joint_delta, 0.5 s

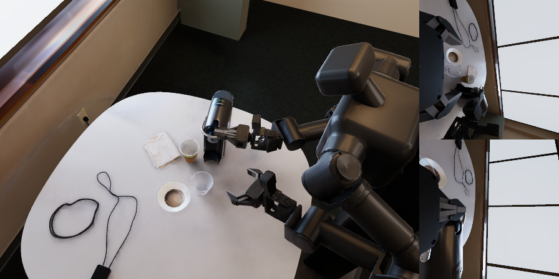R joints 3 -12 47 -103 -7 3 -28, 426 64 251, 94 35 -6, 35 -94 0, 0. L joints 71 10 6 -149 7 1 -2, 254 232 301, 96 -13 -26, -14 -99 -2, 107. Camera 57 726 1333, 29 -47 -83, -84 -54 2

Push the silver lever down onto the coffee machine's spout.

R465505548597483423469500
